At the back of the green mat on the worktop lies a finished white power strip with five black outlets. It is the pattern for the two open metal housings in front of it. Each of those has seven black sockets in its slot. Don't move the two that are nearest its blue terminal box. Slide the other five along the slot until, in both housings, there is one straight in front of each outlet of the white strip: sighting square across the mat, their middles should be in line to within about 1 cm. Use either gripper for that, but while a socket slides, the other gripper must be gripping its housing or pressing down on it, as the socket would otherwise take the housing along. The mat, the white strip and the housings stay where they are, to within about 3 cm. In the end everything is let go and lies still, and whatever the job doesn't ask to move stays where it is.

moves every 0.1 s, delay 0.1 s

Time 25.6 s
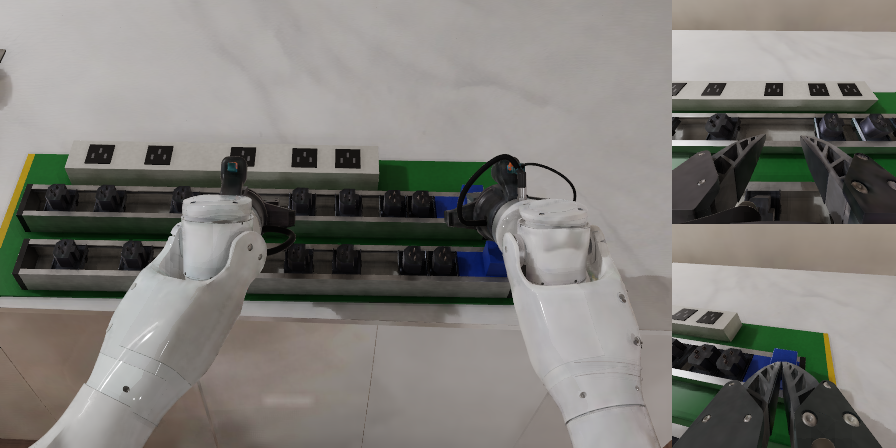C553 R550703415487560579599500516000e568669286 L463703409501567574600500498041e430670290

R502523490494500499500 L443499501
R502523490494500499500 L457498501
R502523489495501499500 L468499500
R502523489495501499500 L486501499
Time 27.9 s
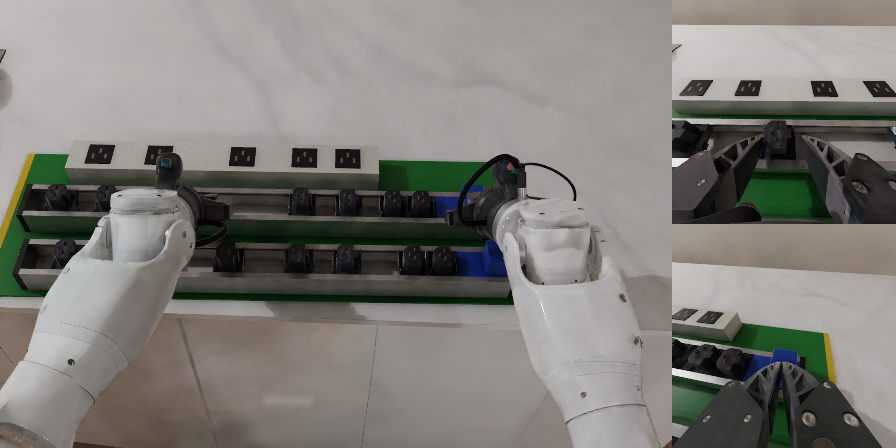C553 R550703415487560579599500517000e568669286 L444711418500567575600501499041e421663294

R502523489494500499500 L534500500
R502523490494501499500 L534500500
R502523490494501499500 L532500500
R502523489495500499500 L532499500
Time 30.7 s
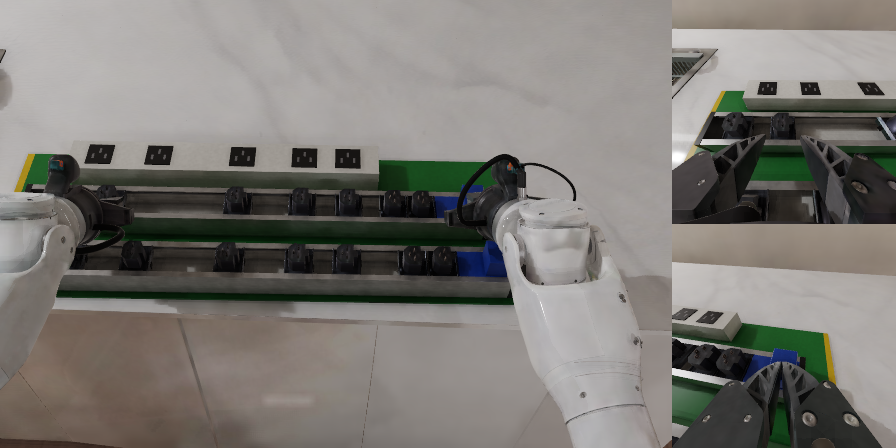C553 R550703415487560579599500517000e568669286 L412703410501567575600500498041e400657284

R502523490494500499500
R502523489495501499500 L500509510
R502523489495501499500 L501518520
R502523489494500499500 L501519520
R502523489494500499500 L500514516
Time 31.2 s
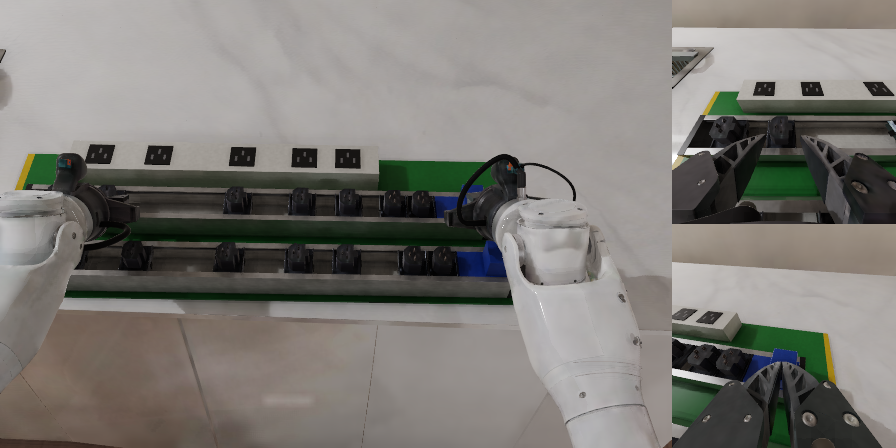C553 R550703415487560579599500516000e568669286 L413708415501566575600500498041e403657288

R502523489494500499500 L506507509
R502523489494500499500 L513503503
R502523489494500499500 L522501501
R502523489494500499500 L533501499
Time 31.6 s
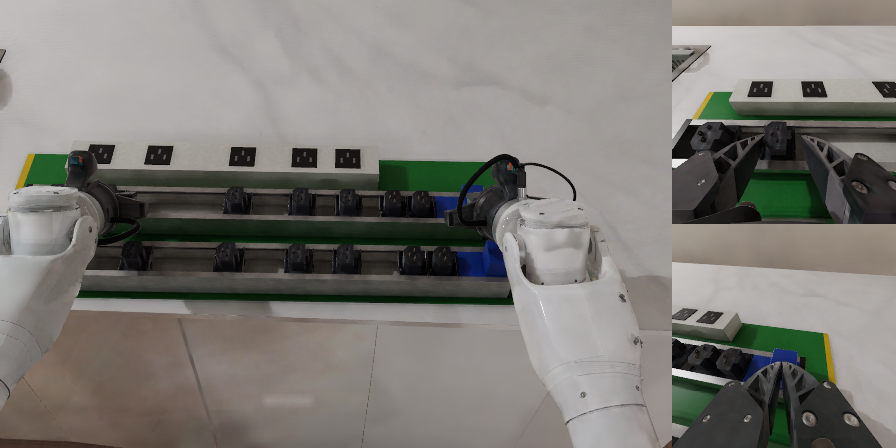C553 R550703415487560579599500517000e568669286 L414710418499566575600502499041e407657292

R502523489494501499500 L539501499
R502523489494501499500 L539501499
R502523489494500499500 L528501498
R502523489494500499500 L519501498
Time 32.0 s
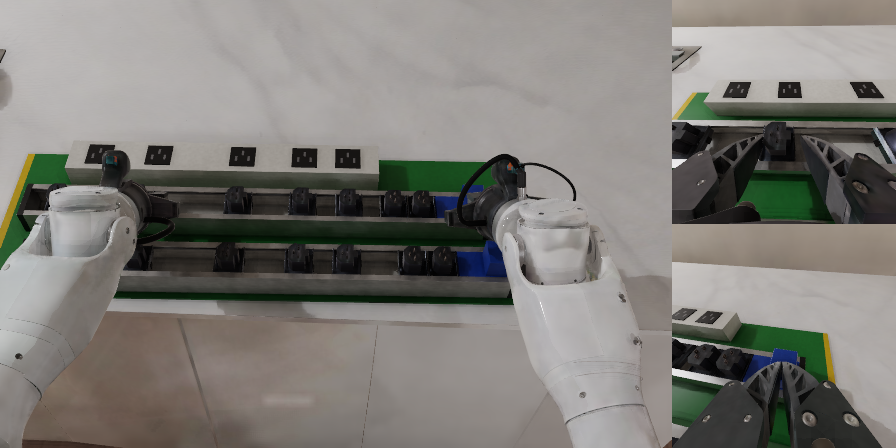C553 R550703415487560579599500516000e568669286 L426710419499566575600502499041e411659293

R502523489494500499500 L506499498
R502523490494500499500 L501497498
R501523490494500499500 L499489489
R502523489495500499500 L497483481
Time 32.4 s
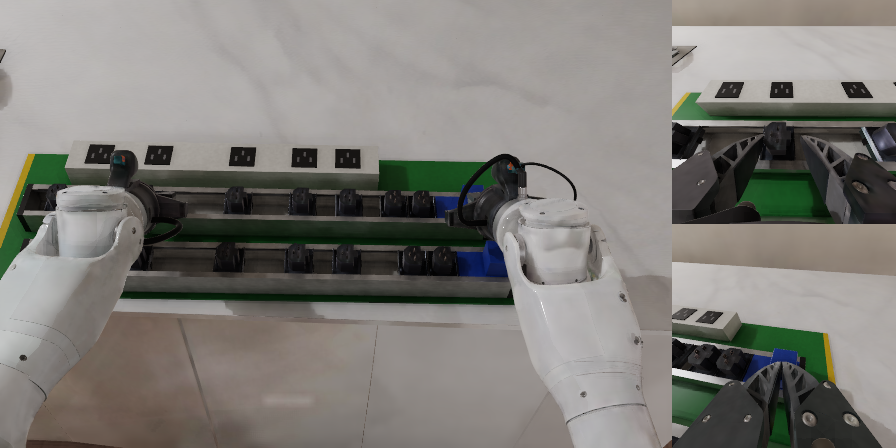C553 R551703415487560579599500517000e568669286 L428710418500567575600501499041e412659293

R502523489495501499500 L488484479
R501523489495501499500 L478487480
R501523489494500499500 L460493488
R502523489494500499500 L449499496
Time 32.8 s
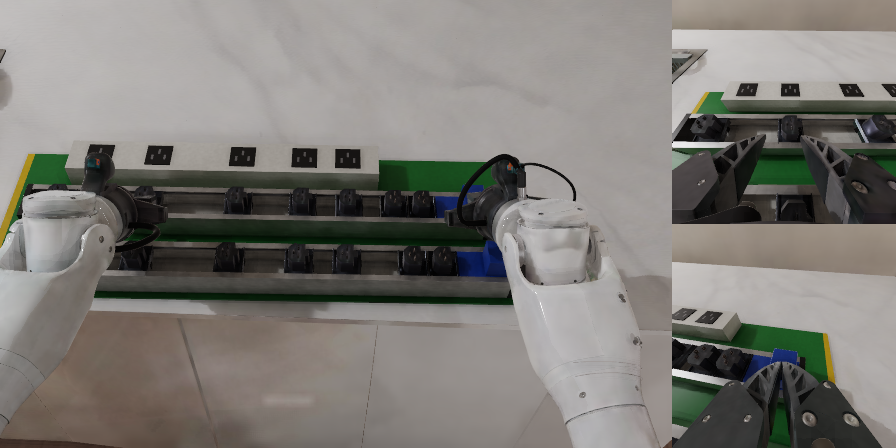C553 R551703415487560579599500516000e568669286 L421703410502566575600500498041e403659285

R502523489494500499500 L440502500
R502523489494500499500 L440500501
R501523489494500499500 L453500500
R501523489494500499500 L465500500
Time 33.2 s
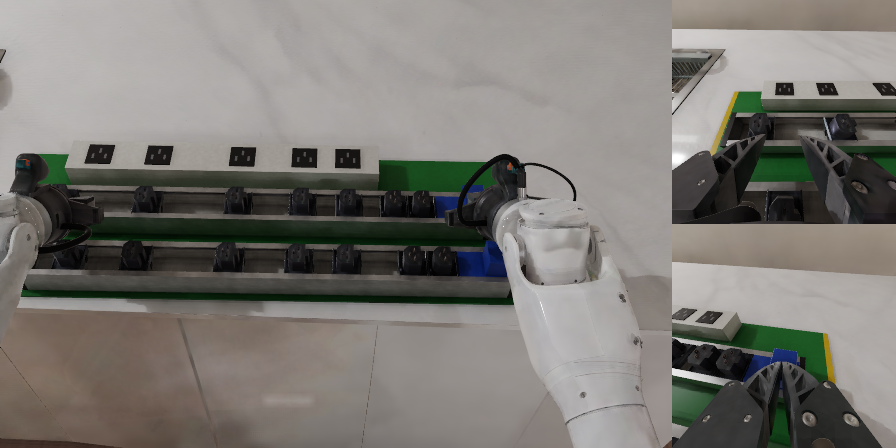C553 R551703415487560579599500516000e568669286 L400703410502567575600500498041e396654283

R502523489494500499500 L484501500
R502523489494500499500 L492500500
R501523489494500499500
R501523489494500499500
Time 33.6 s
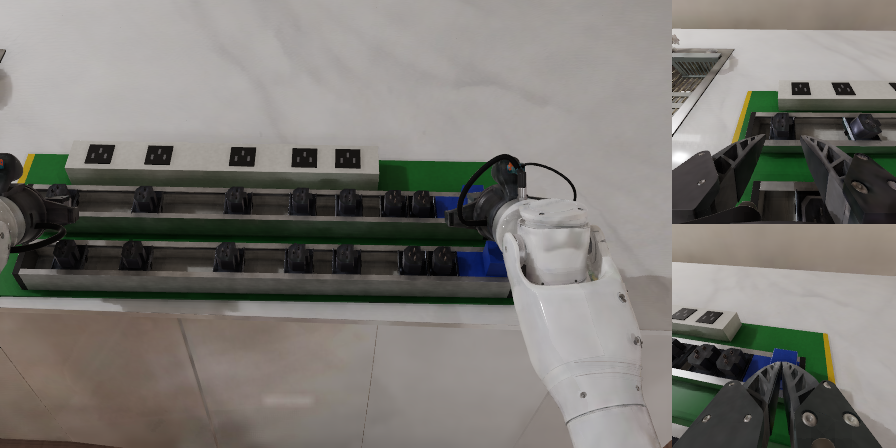C553 R551703415487560579599500516000e568669286 L393703410501567575600500498041e395651284

R502523489494500499500
R502523489494500499500
R501523489494500499500
R501523489494500499500
R502523489494500499500 L500509510
R502523489494500499500 L501518520
R501523489494501499500 L504519520
R501523490494501499500 L502514516
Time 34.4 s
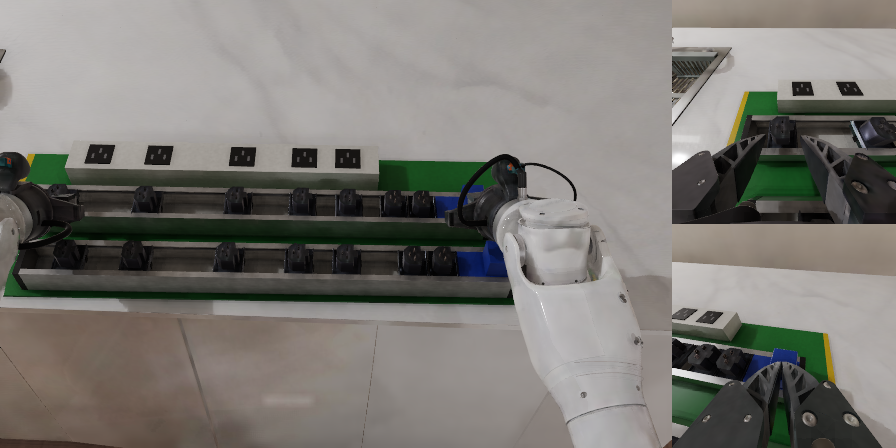C553 R551703415487560579599500517000e568669286 L393707414501566575600501498041e398651288

R502523489494500499500 L507507509
R502523489494500499500 L514503503
R502523489495500499500 L518501501
R502523490495500499500 L524502500
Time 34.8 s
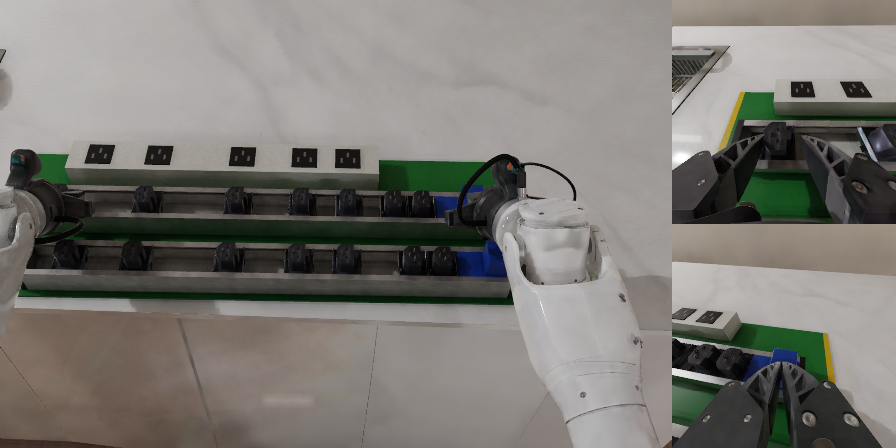C553 R551703415487560579599500516000e568669286 L395710419499567575600502499041e403651293

R501523490494500499500 L528501500
R501523489494500499500 L528501500
R501523489494500499500e506499497 L522501500
R501523489495500499500e506499497 L518502500
